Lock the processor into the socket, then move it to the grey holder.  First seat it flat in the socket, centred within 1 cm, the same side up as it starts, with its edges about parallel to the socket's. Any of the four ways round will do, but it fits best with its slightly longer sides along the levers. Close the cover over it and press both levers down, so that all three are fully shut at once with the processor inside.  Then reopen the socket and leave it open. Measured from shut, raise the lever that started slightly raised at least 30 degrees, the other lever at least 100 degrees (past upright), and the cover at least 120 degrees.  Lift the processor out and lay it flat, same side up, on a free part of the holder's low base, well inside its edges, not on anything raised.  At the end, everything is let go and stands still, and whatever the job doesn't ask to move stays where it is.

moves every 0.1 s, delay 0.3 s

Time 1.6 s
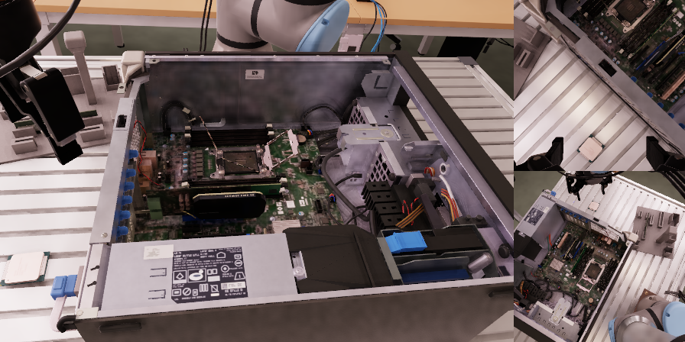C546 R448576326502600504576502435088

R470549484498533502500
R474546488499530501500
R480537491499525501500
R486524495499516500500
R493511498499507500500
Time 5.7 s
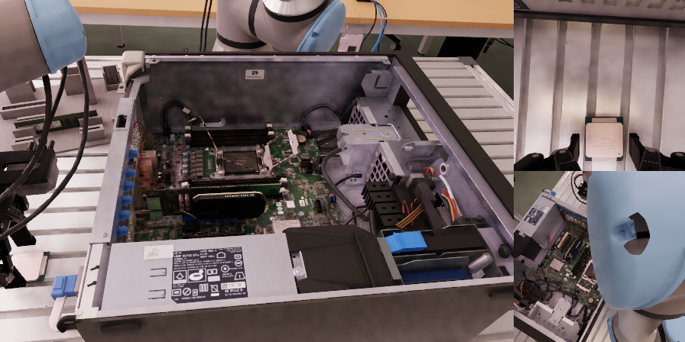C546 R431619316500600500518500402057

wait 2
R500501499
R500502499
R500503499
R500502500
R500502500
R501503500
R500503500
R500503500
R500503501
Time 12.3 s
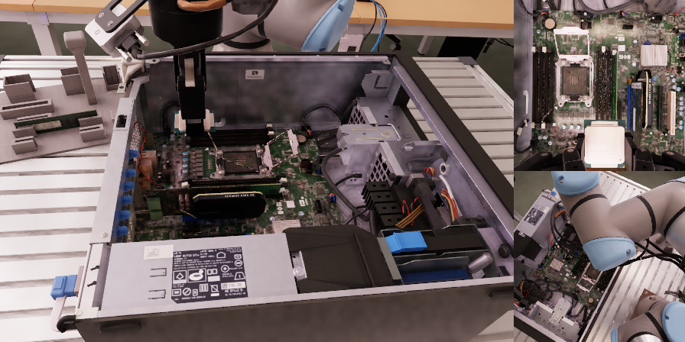C546 R488587351500600500513500401045

R511517513
R503504503
hold
hold
hold
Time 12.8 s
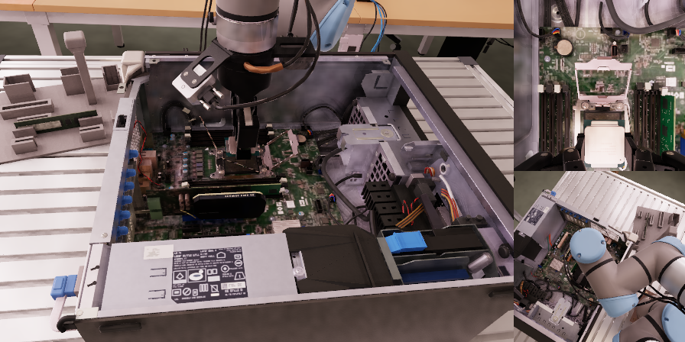C546 R501607365500600500512500401045

hold
R500503500
R499505500
R499508500
R499508501
R500508501
R500507501
R500506501
R500506501
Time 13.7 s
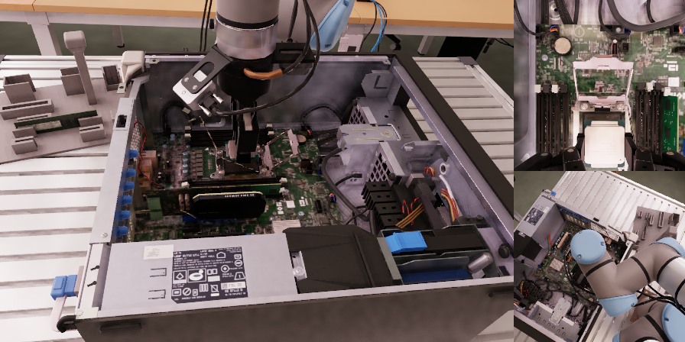C546 R501610365500600500512500401045

R500505500
R500504500
R500504500
R500504501
R500504501
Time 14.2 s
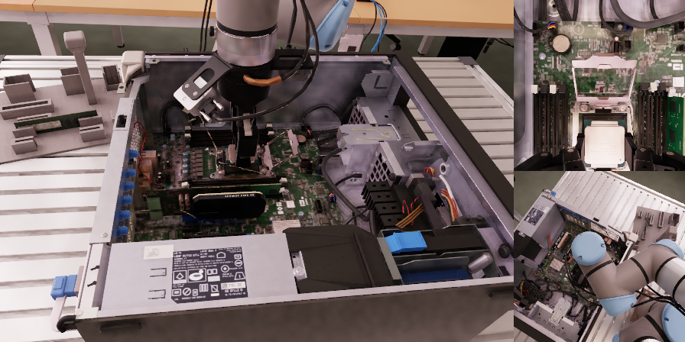C546 R501612365500600500512500401045

R500504501
R500504500
R500504500
R500503501
R500503501
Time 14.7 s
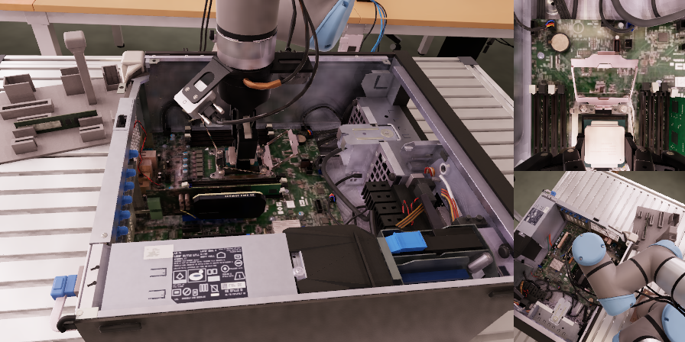C546 R501613365500600500512500401045

R500504501
R500504500
R500504501
R500503500
R500502501
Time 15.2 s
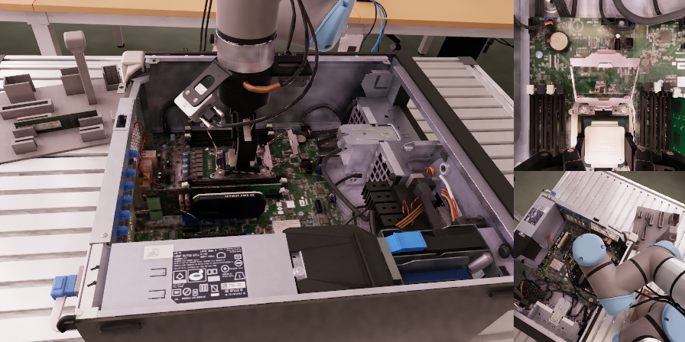C546 R501614365500600500512500401045

hold
hold
hold
R500501500500500500524
R500501500500500500524
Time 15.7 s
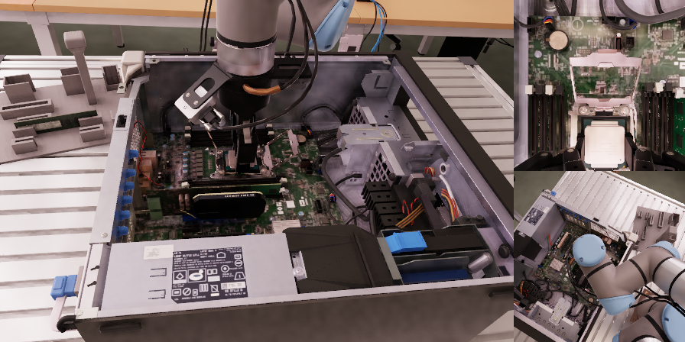C546 R501615365500600500512500401045

R499500500500500500524
R500500500500500500513
hold
hold
hold
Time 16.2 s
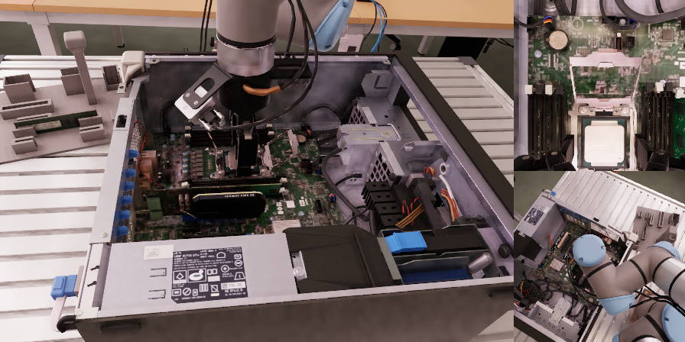C546 R501615365500600500512500401068

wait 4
R505497501
R510494502
R513491503
R511491502
R513494501
R515497501
R516498501
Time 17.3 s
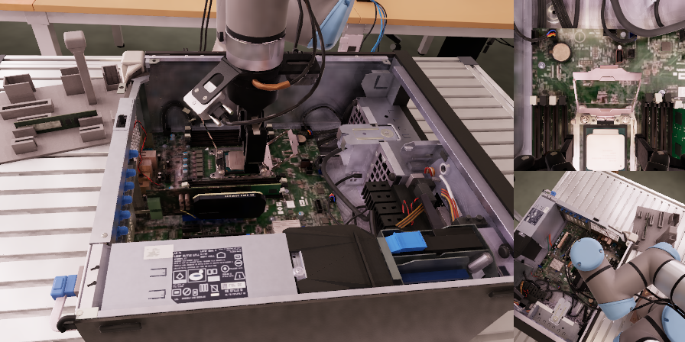C546 R505613366500600500512500401068

R515498501
R516498501
R516498501
R516498502
R515498501
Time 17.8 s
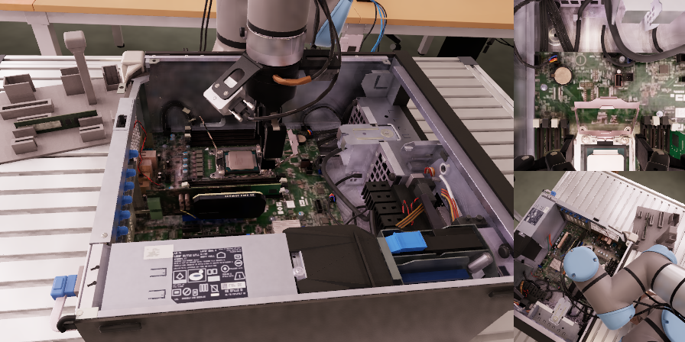C546 R511612367500600500512500401068

R515499501
R515499501
R516499501
R516499501
R516499501
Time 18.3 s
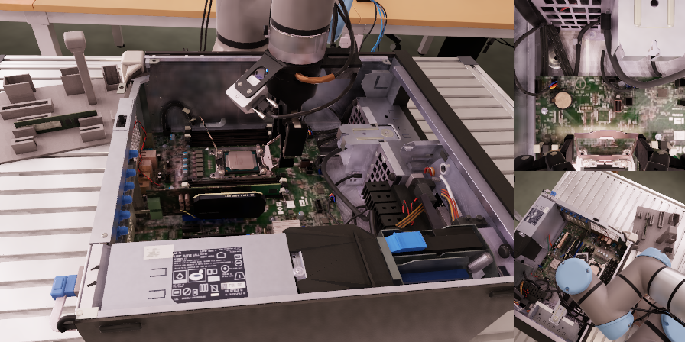C546 R519612368500600500512500401068

R516500501
R514499501
R508499494
R503498488
R500499486
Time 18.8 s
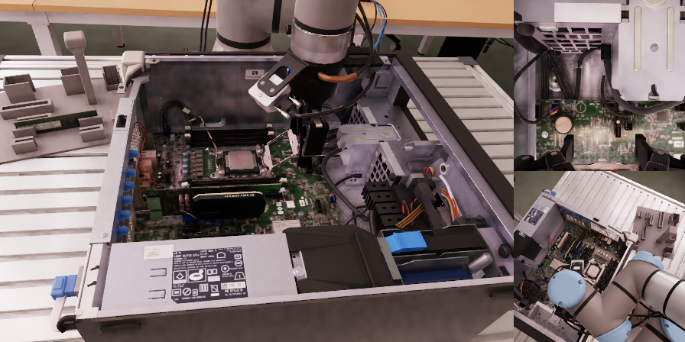C546 R526611369500600500512500401068

R496495492
R492491496
R489487498
R490488498
R488489498
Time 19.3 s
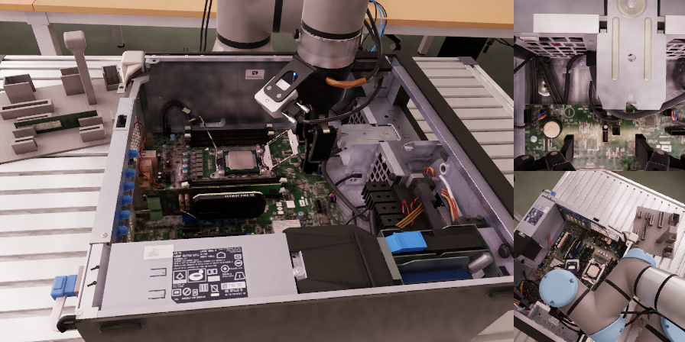C546 R527610365500600500512500401068

R487491498
R485492498
R486492498
R485494498
R484495497
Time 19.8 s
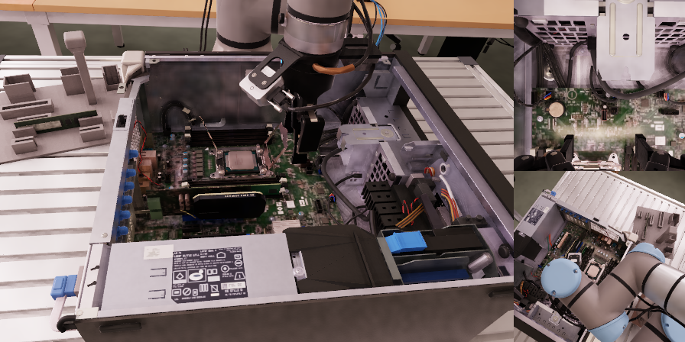C546 R522606364500600500512500401068

R483497497
R483497497
R488498498
R488499498
R487500498
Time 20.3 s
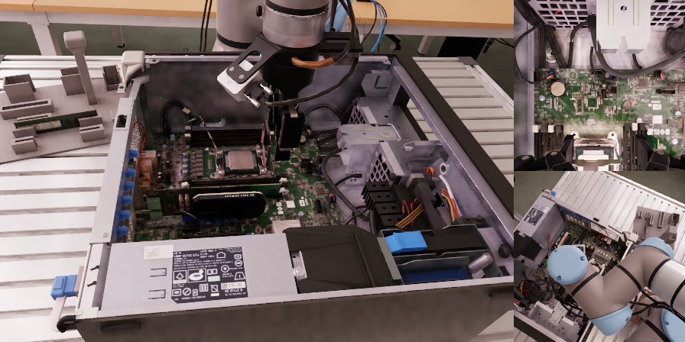C546 R514604363500600500512500401068

R483500497
R484500497
R484500497
R484500496
R483500496
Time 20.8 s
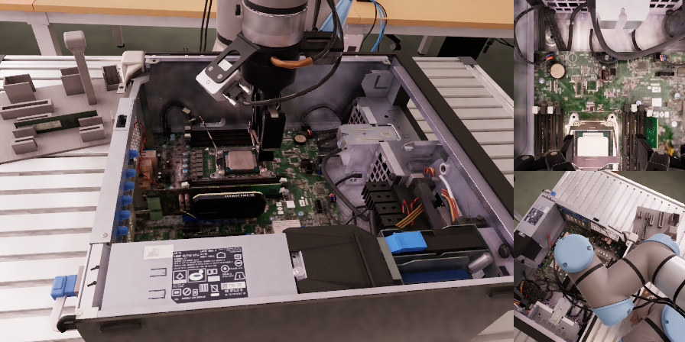C546 R508604362500600500512500401068

R484499496
R484499496
R484499496
R483499496
R483499496
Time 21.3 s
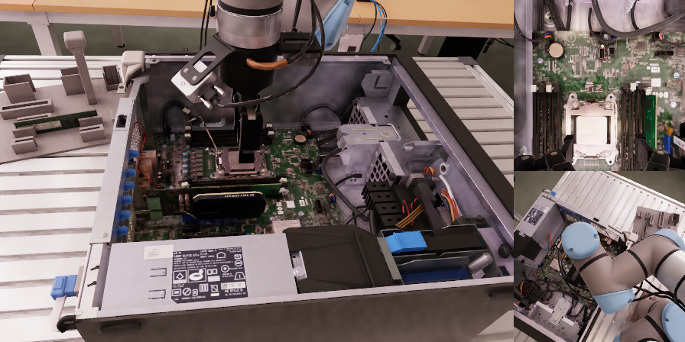C546 R501604361500600500512500401068

R483499496
R489499497
R488499497
R487499498
R483500498
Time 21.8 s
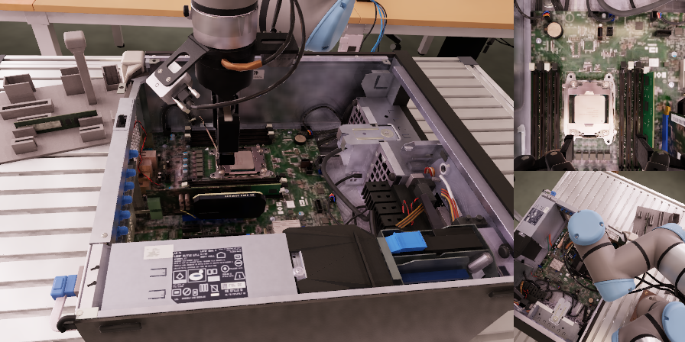C546 R494603359500600500512500401068

R483499498
R483500498
R483499498
R483499498
R483499497
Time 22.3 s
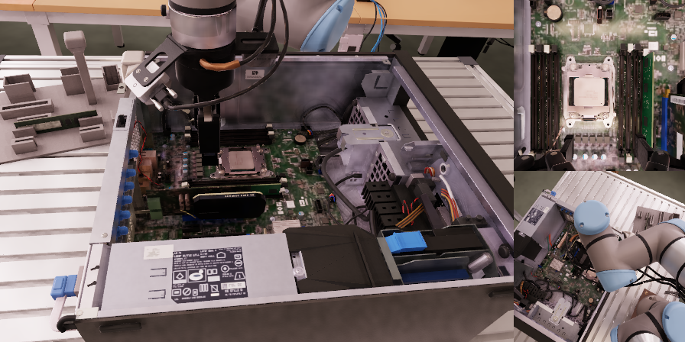C546 R488603358500600500512500401068

R489500498
R493500504
R495499511
R495500516
R497500512
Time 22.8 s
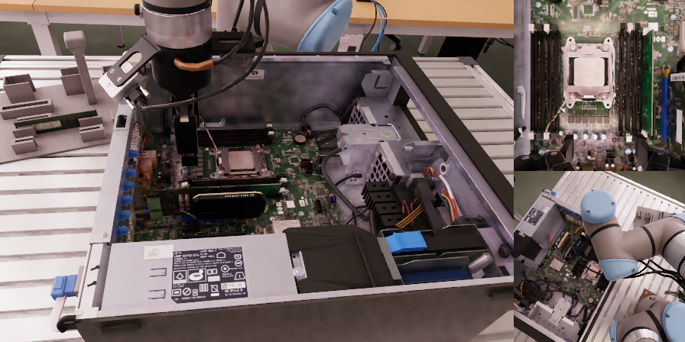C546 R481603358500600500512500401068

R505500507
R512500504
R517500504
R514500504
R514500503
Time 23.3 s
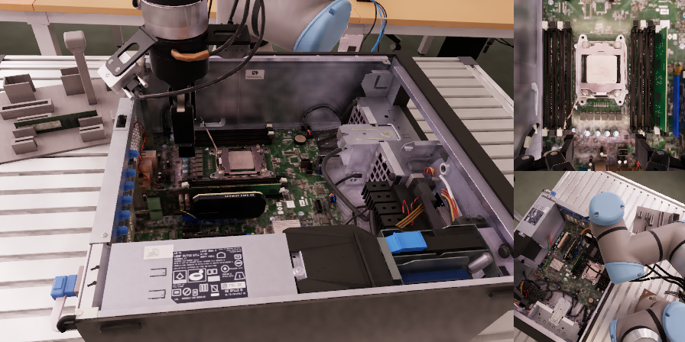C546 R481603362500600500512500401068

R515501502
R517501502
R516500502
R516502503
R516504503
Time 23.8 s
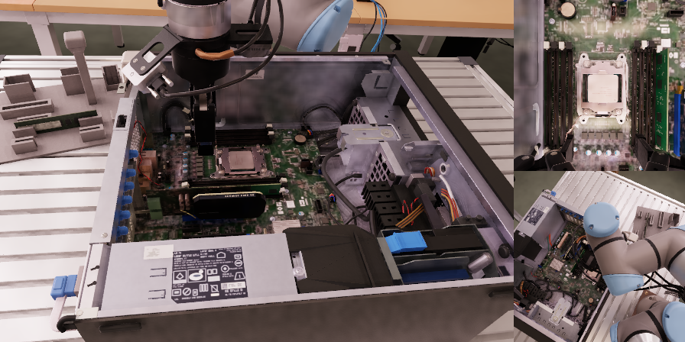C546 R487603363500600500512500401068

R516505502
R515504501
R513507501
R510510502
R507512502
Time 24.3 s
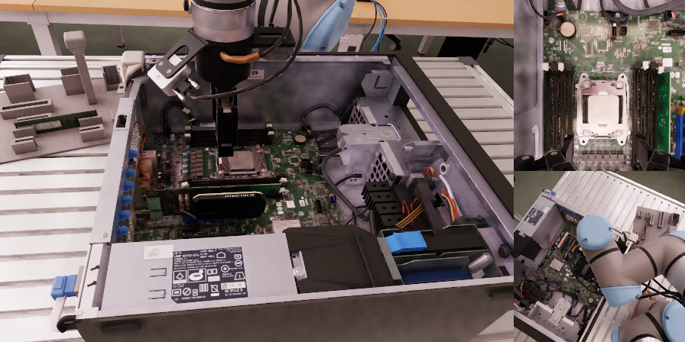C546 R495604364500600500512500401068

R506510502
R505508501
R504507501
R502508501
R502508501
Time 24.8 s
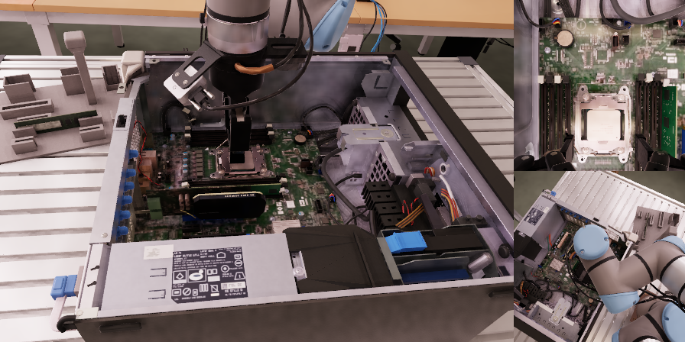C546 R499608365500600500512500401068

R502508501
R502507501
R501507501
R501506501
R501504501
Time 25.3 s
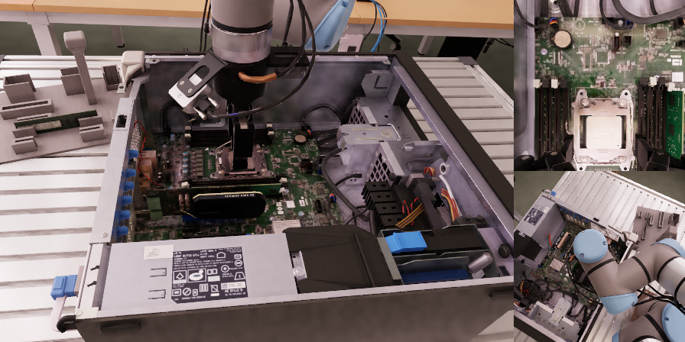C546 R500611365500600500512500401068

R501503501
R500503500
R500504500
R500504501
R500504501
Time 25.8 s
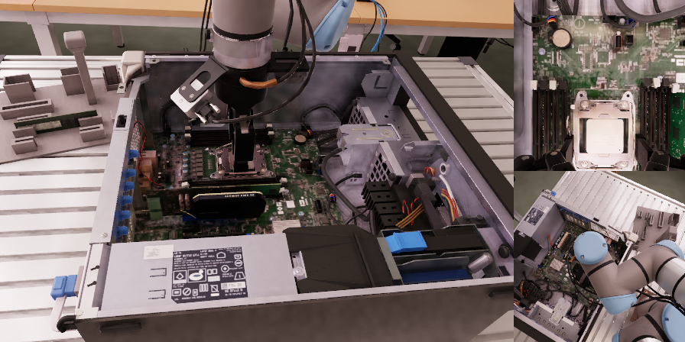C546 R500613365500600500512500401068

R500504501
R500504500
R500503501
R500503501
R500503501
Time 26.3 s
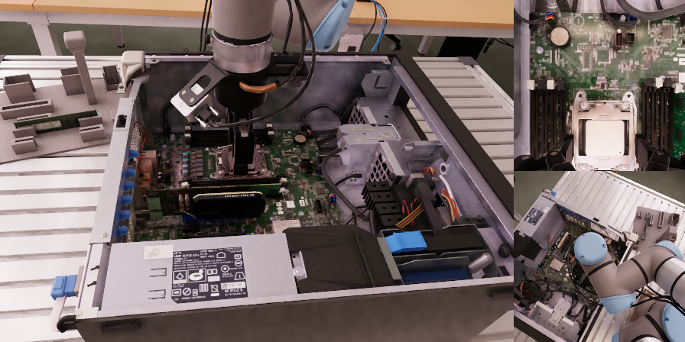C546 R500615365500600500512500401068

R500504500
R500504500
R500504501
R501503501
R501502501
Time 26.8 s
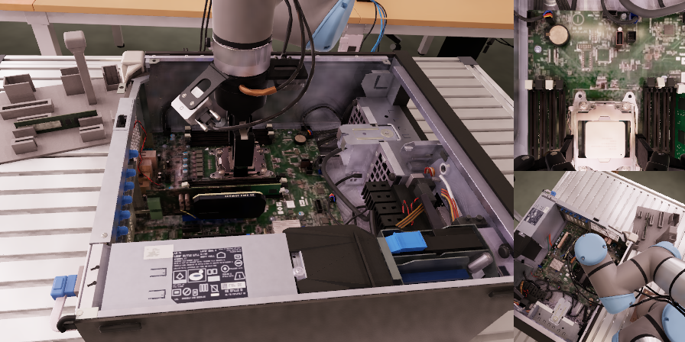C546 R500616365500600500512500401068

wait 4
R498500500
R496499500
R495498500
R496497500
R496497499
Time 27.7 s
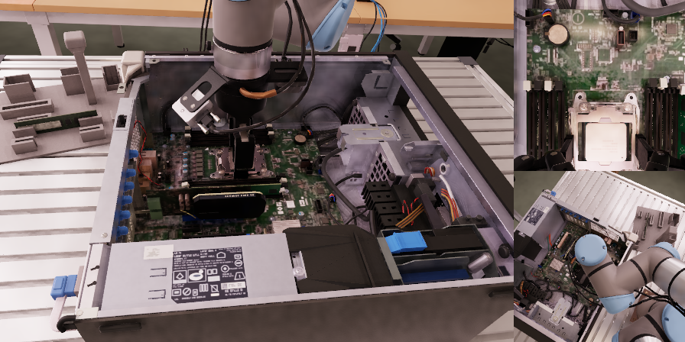C546 R500617365500600500512500401068

R496497498
R496498498
R496499499
R496499499
R496499499
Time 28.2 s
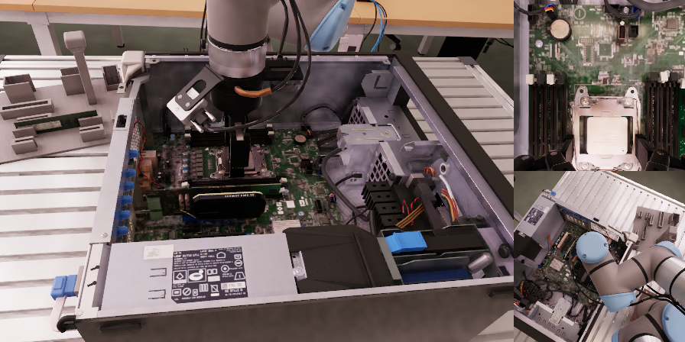C546 R498616365500600500512500401068

R497499499
R497499499
R497499499
R496499499
R496499499
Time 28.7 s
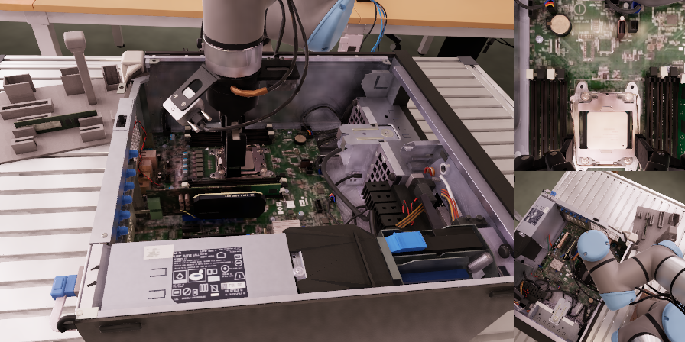C546 R497616365500600500512500401068

R496499498
R497500499
R498500499
hold
hold
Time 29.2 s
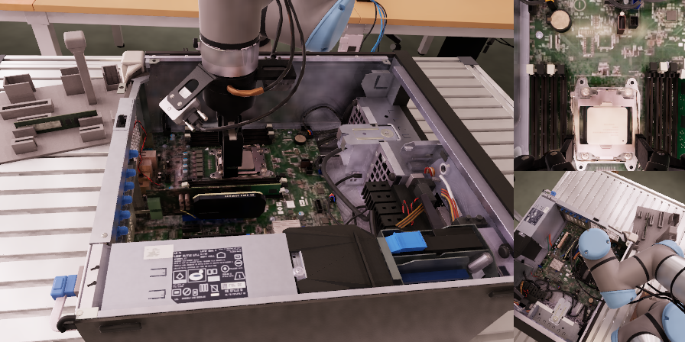C546 R496616365500600500512500401068

R500499499500500500482
R500499499500500500482
R500499500500500500483
R500500501500500500489
R500500501500500500489
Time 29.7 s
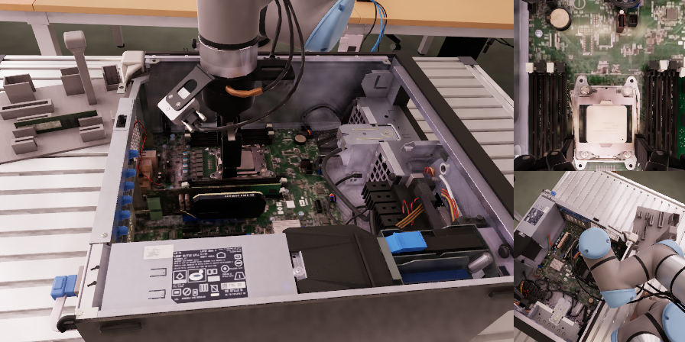C546 R496616365500600500512500401064

R500500501500500500489
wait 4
R500496501
R501491501
R502487501
R503487501
R504487501
R505487501
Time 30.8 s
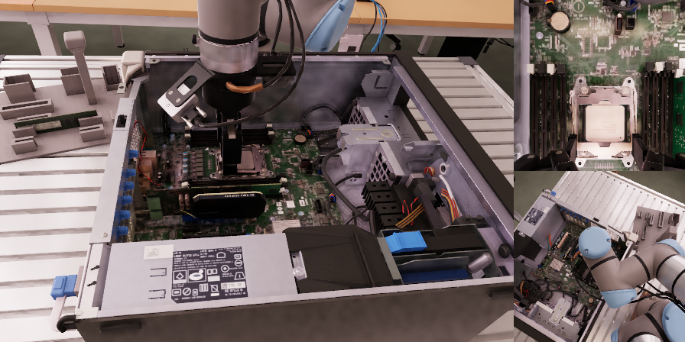C546 R496614365501600499512499401062

R506488501
R506488501
R507489502
R508489502
R509490502
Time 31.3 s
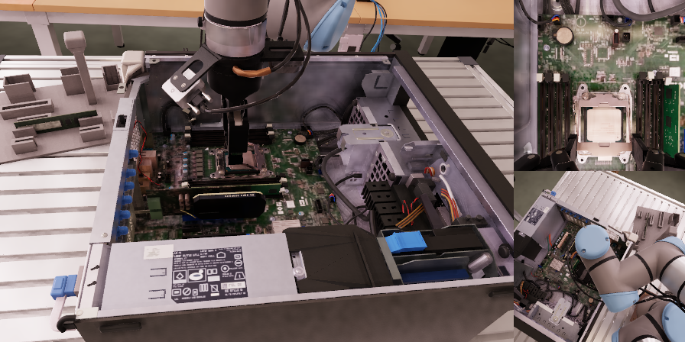C546 R498609365500600500512500401061

R509491502
R510492502
R511492501501500500490
R512493501501500500490
R512494501500500500490
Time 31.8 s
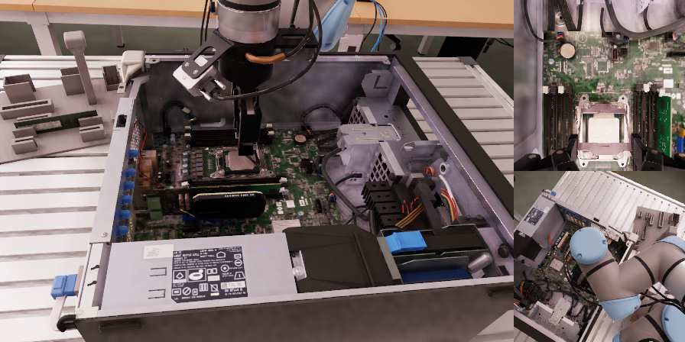C546 R502604366500600500512500401060

R512495501
R513496501
R514497502
R514497502
R514499502
